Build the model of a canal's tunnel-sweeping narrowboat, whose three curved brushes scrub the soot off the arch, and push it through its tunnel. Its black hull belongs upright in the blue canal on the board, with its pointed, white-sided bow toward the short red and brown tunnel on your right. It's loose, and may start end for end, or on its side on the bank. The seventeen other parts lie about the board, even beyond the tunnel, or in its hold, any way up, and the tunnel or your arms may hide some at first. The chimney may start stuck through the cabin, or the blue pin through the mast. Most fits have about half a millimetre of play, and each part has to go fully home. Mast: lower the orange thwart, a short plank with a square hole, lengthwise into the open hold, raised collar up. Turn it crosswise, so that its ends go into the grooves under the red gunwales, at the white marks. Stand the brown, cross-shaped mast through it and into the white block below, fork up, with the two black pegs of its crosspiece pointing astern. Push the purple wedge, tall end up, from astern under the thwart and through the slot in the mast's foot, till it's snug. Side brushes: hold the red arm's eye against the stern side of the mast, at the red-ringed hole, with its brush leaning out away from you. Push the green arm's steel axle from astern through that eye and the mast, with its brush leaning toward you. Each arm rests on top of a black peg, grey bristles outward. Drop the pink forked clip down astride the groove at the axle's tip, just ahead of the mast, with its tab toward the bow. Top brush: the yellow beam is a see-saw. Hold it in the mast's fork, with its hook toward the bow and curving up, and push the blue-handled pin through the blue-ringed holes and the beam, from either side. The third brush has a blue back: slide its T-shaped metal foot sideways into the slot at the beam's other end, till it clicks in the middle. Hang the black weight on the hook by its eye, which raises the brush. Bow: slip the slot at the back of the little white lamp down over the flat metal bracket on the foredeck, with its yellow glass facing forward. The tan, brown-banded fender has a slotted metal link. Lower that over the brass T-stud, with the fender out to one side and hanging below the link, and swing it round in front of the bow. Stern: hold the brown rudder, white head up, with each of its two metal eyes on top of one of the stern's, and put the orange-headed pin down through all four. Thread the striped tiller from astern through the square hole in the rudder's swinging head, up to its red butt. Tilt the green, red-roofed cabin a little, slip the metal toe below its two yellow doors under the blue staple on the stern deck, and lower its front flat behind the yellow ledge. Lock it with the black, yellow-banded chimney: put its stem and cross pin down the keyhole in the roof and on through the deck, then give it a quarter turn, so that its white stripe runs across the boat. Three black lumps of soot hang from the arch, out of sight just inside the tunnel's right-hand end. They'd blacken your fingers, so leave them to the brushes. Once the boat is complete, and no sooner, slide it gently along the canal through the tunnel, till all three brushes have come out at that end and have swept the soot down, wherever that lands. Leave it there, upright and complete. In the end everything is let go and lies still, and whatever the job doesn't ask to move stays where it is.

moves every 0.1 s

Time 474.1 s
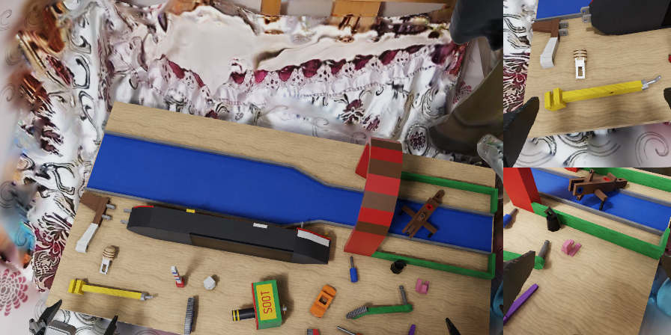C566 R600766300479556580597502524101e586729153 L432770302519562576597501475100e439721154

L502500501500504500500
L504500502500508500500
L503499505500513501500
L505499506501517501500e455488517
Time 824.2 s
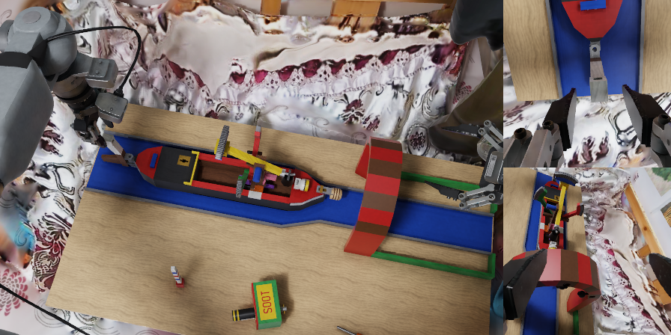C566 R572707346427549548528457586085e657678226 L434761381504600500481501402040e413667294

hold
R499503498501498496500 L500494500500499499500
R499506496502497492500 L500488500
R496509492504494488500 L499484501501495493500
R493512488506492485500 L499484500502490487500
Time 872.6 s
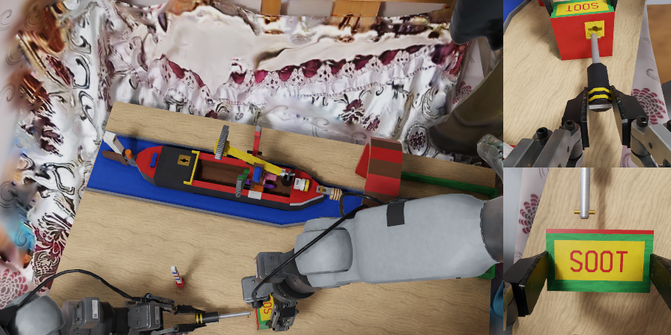C566 R509778303475597497488500599076e593638296 L484780297585552511513500401019e380676240

R499478501500500505490
R499474502500499509490
R502473505500499513490 L507499502500499500490
R504474508499498516490 L515499504500498501490
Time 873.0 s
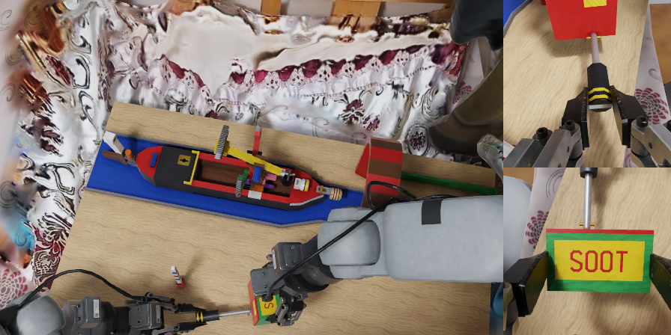C566 R509768303461592495485499599076e603636291 L485780298584553512514501401019e380676242

R507476511499499516490 L528497504499498502490
R506477514500499516490e543515481 L536496505499498502490
R505484512500499511490e531514487 L530495504
R505484513499500511490 L530498502500499501490
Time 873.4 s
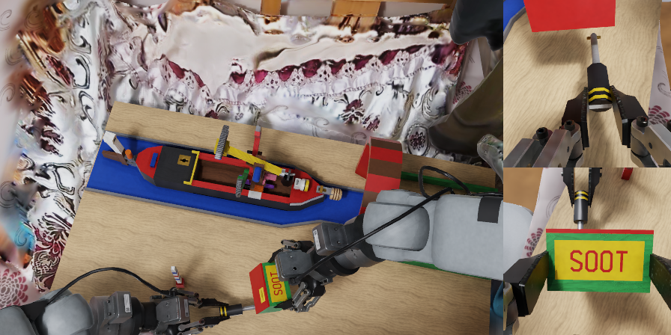C566 R511760307444583492483498599076e619640284 L496780301582555515518500402019e382676249

R505479515499498515490 L533501506500498503490e508507523
R507485516500500511490 L528498501e506507517
R508487517500500511490 L521504502500499500490
R507480516499498515490 L518514503499497502490
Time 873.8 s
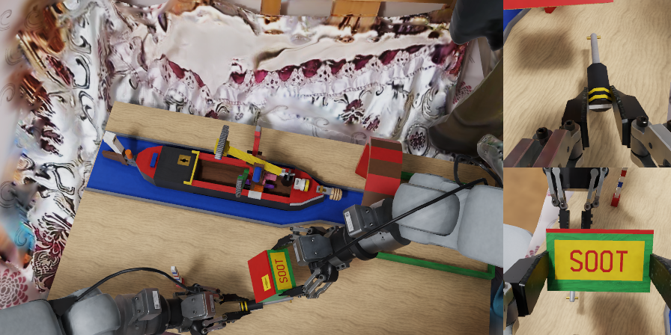C566 R513752312430571489480496598076e627646280 L505782303580558517521501402019e384679257

R511480523499500516490 L513515500
R509482521500500514490e519525492 L506511499
R506487515500500511490e514521495 L500508501
R504489512500500510490 L500504501
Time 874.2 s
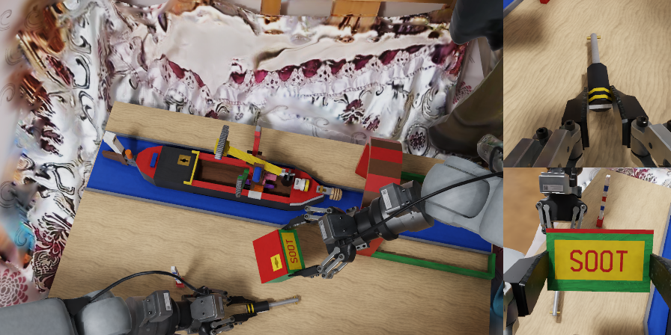C566 R516746318419557487480494598076e633654278 L507786303579559517521500402019e386680262

R503490510500499509490
R504491510500500508490
R503492509500500507490
R502493507500500506490
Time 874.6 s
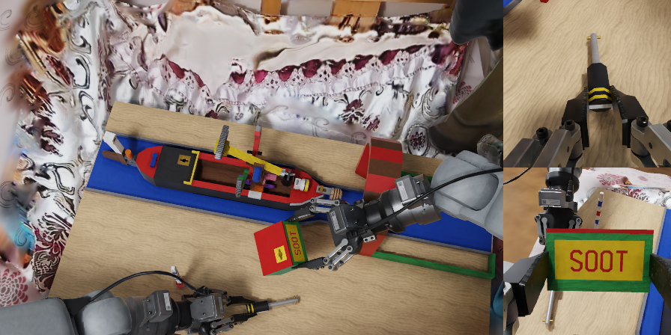C566 R517743320413548485479492597076e634658278 L507786303579559517521500402019e386680262

R501496505500500503490
R501495505500500504490
R501493505500500506490
R502494506500500506490
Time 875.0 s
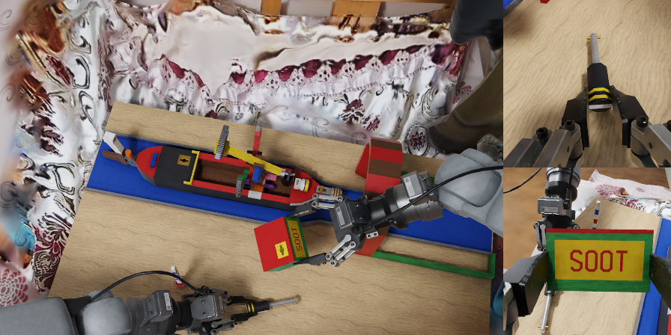C566 R518741322411542484479491597076e635660278 L507786303579559517521500402019e387681262

R502495505500500505490
R501496504500500503490e504509498
R500498502e504507498
R500498502
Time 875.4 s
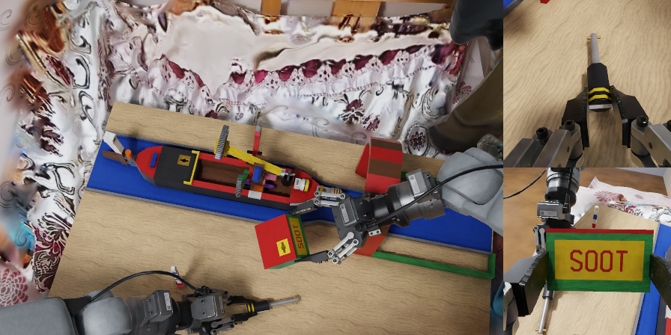C566 R518741322410540484479491597076e635663278 L507786303579559517521500402019e387681262

R500498502
R500499502
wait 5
L500501499
L500502499
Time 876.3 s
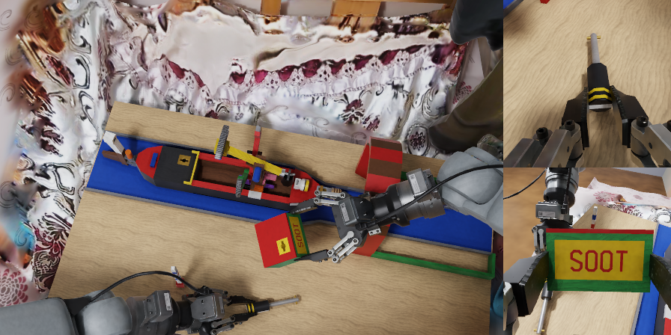C566 R518740323409539484479491597076e636663278 L507786303579559517521500402019e387681262

L500505500
L500506500
L500506500
L500504499
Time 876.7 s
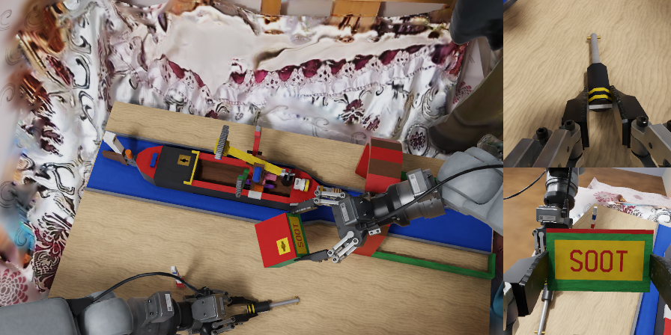C566 R518740323409539484479491597076e636663278 L507788303579559517521500402019e387681263

L499502499
L499501500
hold
hold
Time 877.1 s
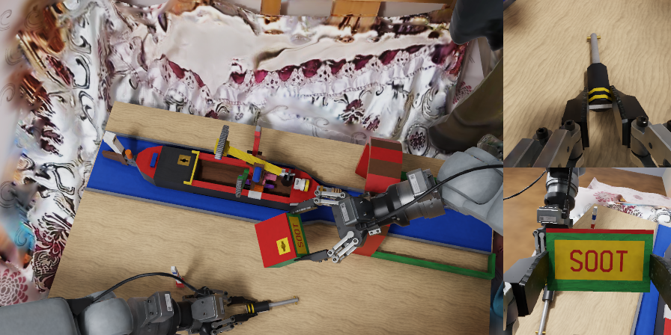C566 R518740323409539484479491597076e636663278 L507788303579559517521500402019e387682264

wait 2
L500500499500500500518
L500500499500500500518
L500500499500500500516
L500500499500500500505
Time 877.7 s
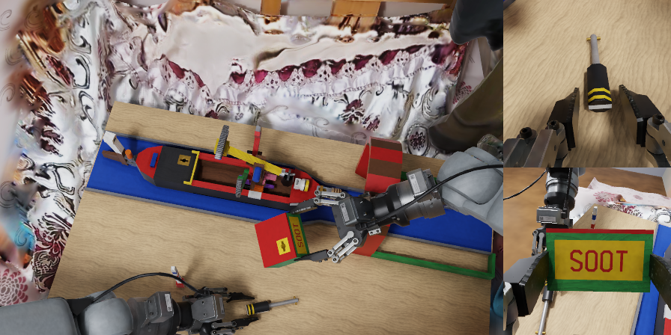C566 R518740323409539484479491597076e636663278 L507788303579559517521500402035e387682263

hold
hold
hold
L496498500
L493495499
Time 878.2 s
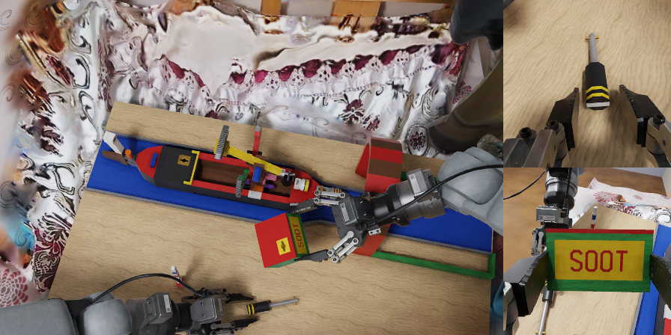C566 R518740323409539484479491597076e636663278 L506788303579559517521500402035e387681262

L488491499
L485488499
L486489501
L489490501
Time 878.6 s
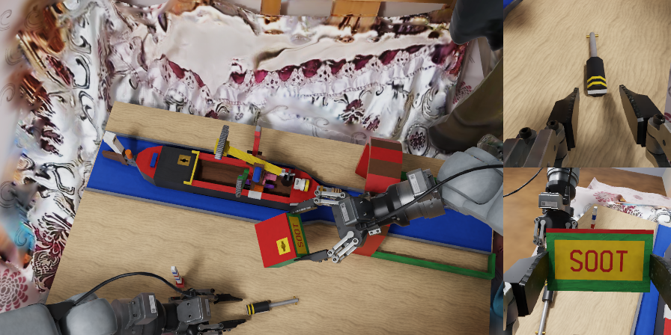C566 R518740323409539484479491597076e636663278 L501784302579559517521500402035e384679255

L494494501
L498498501
hold
hold
L501496502503503501500
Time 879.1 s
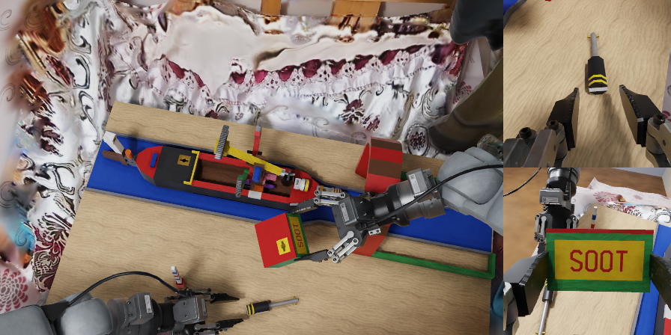C566 R518740323409539484479491597076e636663278 L500783302579559517520501402035e383678253

L501493503506506503500
L502485506510509504500
L503479509514511505500
L504474511515512505507
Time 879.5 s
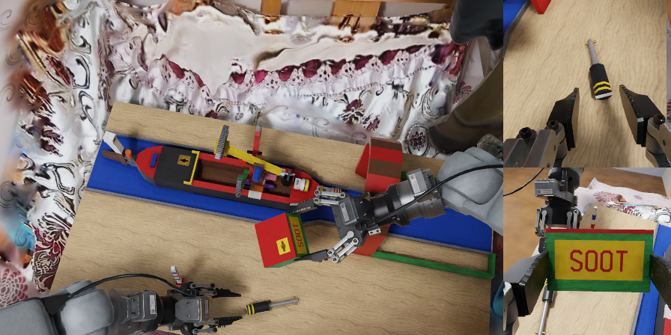C566 R518740323409539484479491597076e636663278 L500778303577562515506516401036e382676252

L505471511514512505507
L504468513514512506517
L504466513515512506514
L505464513515512505522e497498491
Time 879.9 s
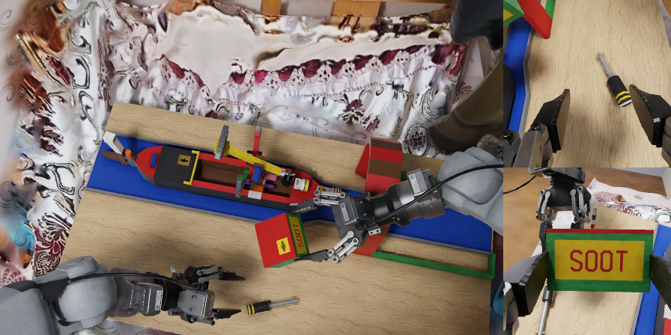C566 R518740323409539484479491597076e636663278 L502767307573567514486534407054e382673249

L505464513515513505515e498499493
L505464514515512505522
L505464514515512506515
L506464513515512506513
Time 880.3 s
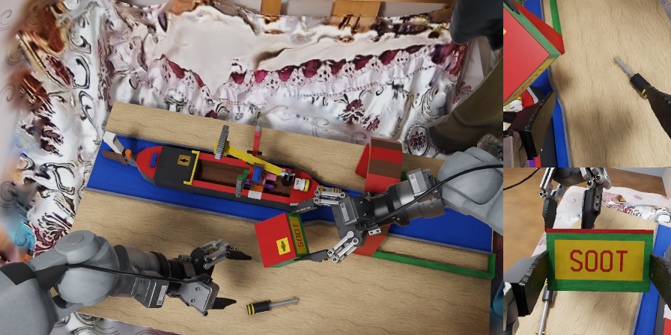C566 R518740323409539484479491597076e636663278 L503754311570570514467549419078e382671248

L506465513515513505506
L506467512515513505500
L506469513515513506500
L508472512514513506500
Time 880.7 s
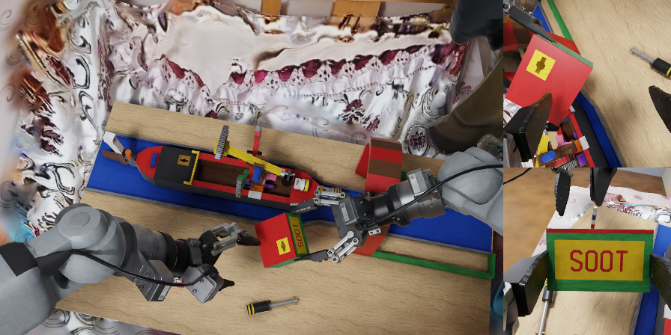C566 R518740323409539484479491597076e636663278 L505742315566573515449560438082e383668251

L508474512514512506500e505496512
L507479512515512506500e505498512
L509482510515513505500
L510489508514513506500
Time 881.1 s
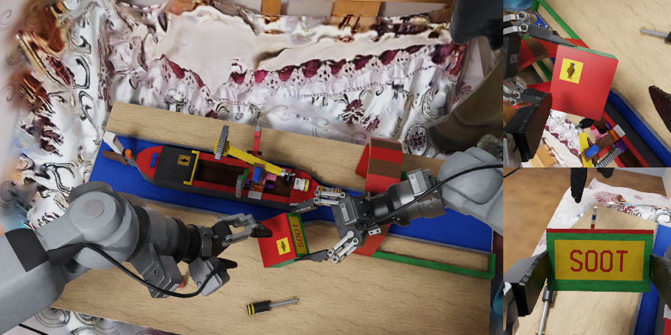C566 R518740323409539484479491597076e636663278 L508735318563576519434564462082e385665256

L510491509514512506500
L510497507513511505500
L510501505511510504500
L509503502508508504500
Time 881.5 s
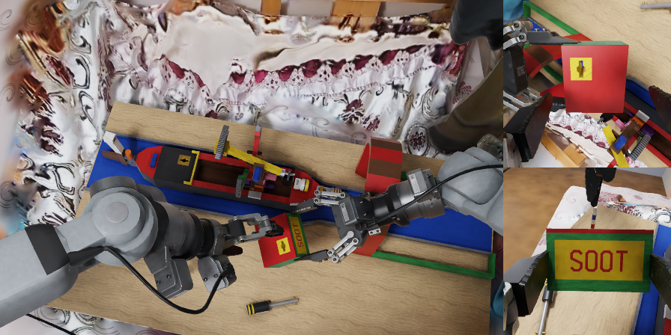C566 R518740323409539484479491597076e636663278 L511735321560577523425563483082e387663261

L505502501504504502500
L504502500e501504504
L504503501501501500500
L505504501
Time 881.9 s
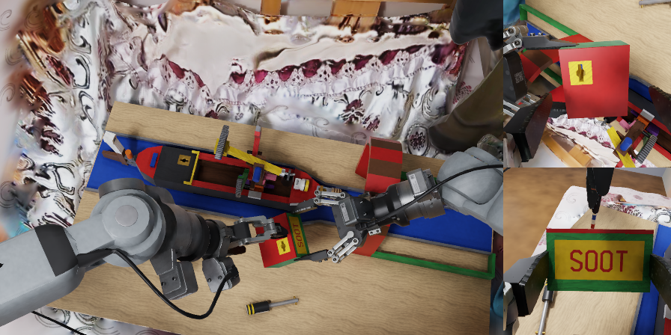C566 R518740323409539484479491597076e636663278 L513736321559577523423563487082e388663263

L505504502501501500500
L504503502
L502502502
hold
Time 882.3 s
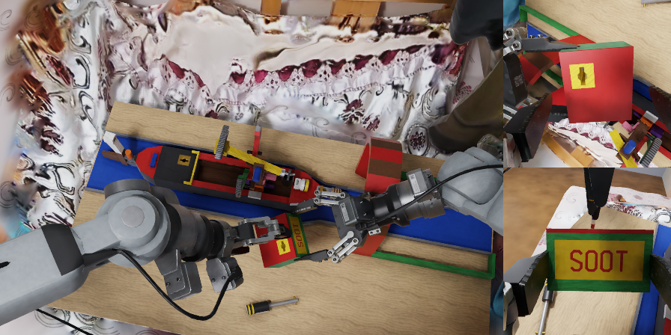C566 R518740323409539484479491597076e636663278 L514737321559577523423563488082e389663265

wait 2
L503503502
L506506502
L507510502
L507510502
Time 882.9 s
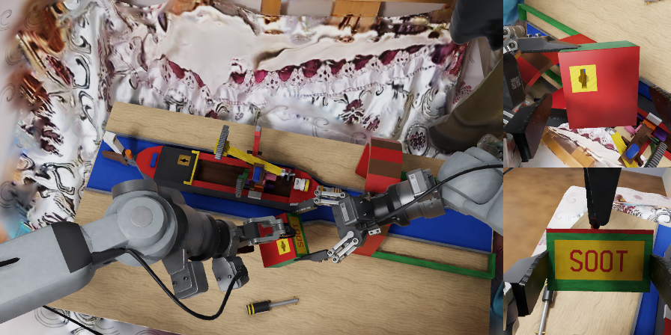C566 R518740323409539484479491597076e636663278 L516740322560577524423563489082e391664268

L506509502
L505507501500501501500
L503504501
L503504501
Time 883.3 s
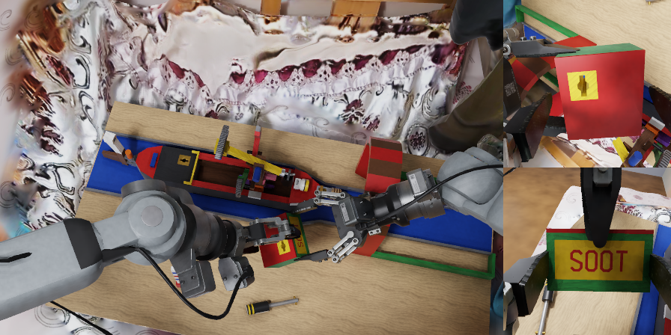C566 R518740323409539484479491597076e636663278 L518742323559577523423562489082e392664271

L503505502
L503506501
L503505501
L502503501500500500460
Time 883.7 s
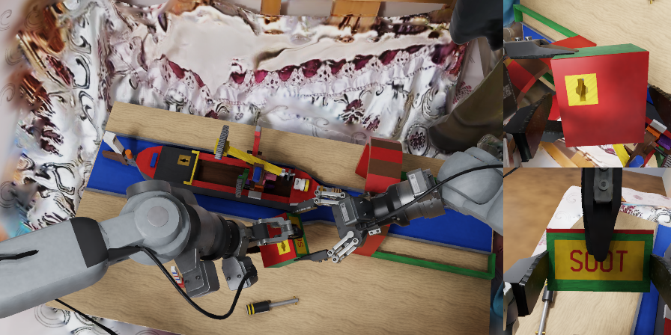C566 R518740323409539484479491597076e636663278 L519744323559577523423562489077e393664272

L501501500500500500460
L500500500500499500460
L500500500500500500460
L500500500500500500460
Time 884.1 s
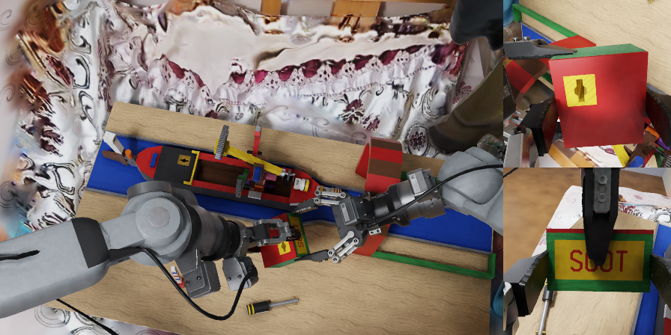C566 R518740323409539484479491597076e636663278 L519744323559577523422562489066e393664272

L500500500499500500460
hold
hold
hold
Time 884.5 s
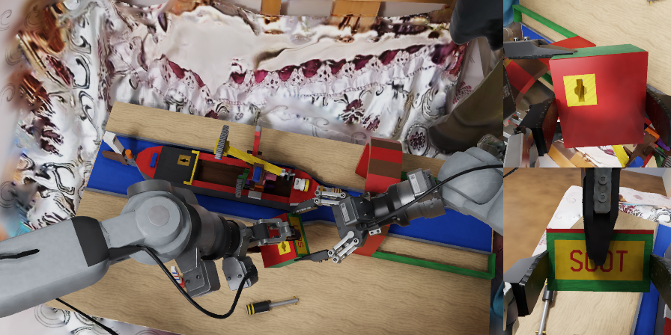C566 R518740323409539484479491597076e636663278 L519744323559577523423562489066e394664272

hold
R500499500500501500516
R500499500500501500516
R500499500500500500515
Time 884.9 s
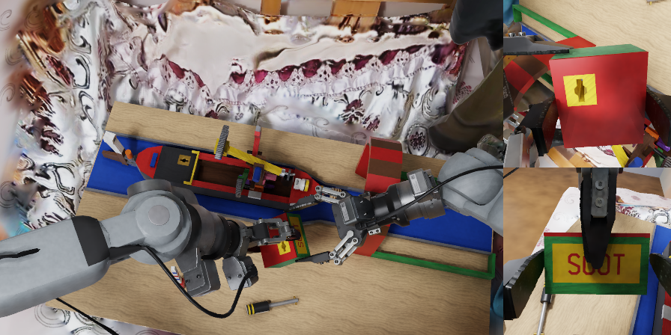C566 R518740323409539485480491597088e636663278 L519744323559578523423562488066e394664273

R501502498500499500505
hold
hold
hold
R504499500
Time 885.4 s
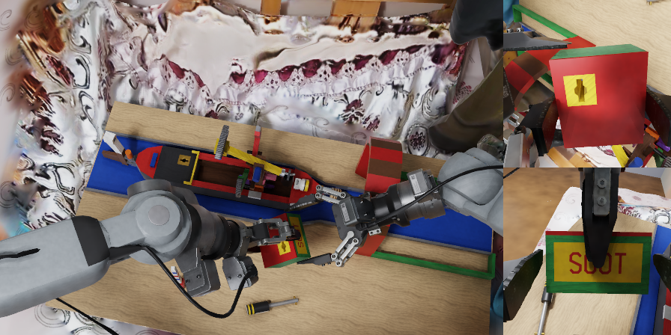C566 R518740323409539484479491597091e636663277 L519744323559578523422562488066e394664273

R508497501
R512495503
R512495504
R510496503
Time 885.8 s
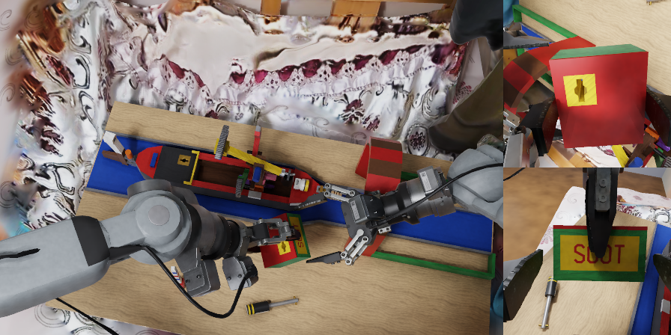C566 R522739323409539484479491597091e637663276 L519744323559578523422562489066e394664273

R508497502
R505497502
R505497502
R506497502
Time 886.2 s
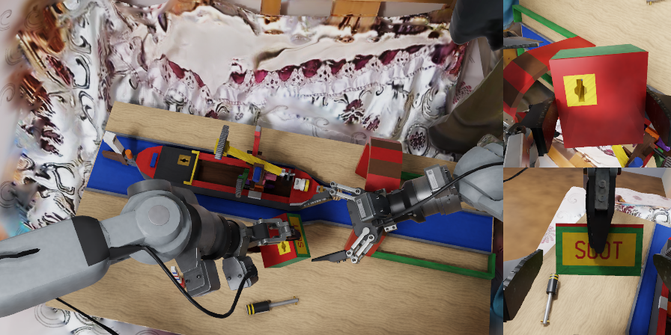C566 R524738323409539484479491597091e638663275 L519744323559578523422562489066e394664273

R507497502e505505495
R506498502e504505495
R503499502
hold
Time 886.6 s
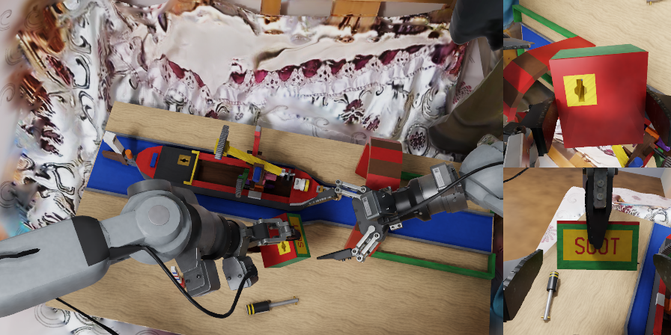C566 R526737324409539484479490597091e640664273 L519744323559578523422562489066e394664273

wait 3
R506497501 L496494506499497501490
R513494502501501500500 L493488512498495502490
R521489507503506498500 L488481521497492504490
R527486508505509497500 L484478526496490505490
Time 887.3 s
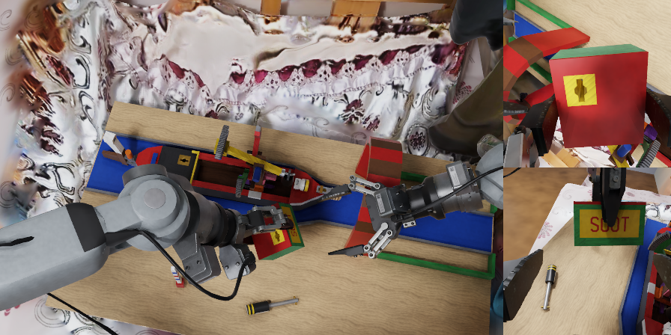C566 R532734326409541490484488598091e643663267 L515740328553581523421558479066e394661273

R525485506505509497500 L484478527498490504490
R525483507505508497500 L482481528497490504490e502497501
R526481509506508497500e516506464 L480483527496489504490e502498503
R527480512506509497500e515509464 L480483528496489503490
